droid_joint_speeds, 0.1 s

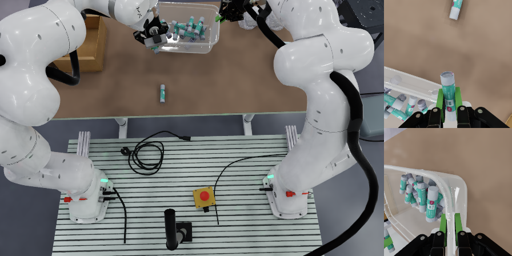R joints 24 26 -17 -98 56 121 -15, 664 -160 97, 6 64 -77, -7 -77 -64, 15. L joints -8 8 -23 -110 4 117 129, 509 117 138, 0 1 -100, -36 93 1, 18. Camera -163 -17 1006, 34 -1 -94, -3 -100 0

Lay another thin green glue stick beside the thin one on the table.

[0.00, 0.00, 0.00, 0.00, 0.00, 0.00, 0.00, 1.00, -0.05, -0.67, -0.11, -0.99, -0.34, 0.36, 0.69, 1.00]
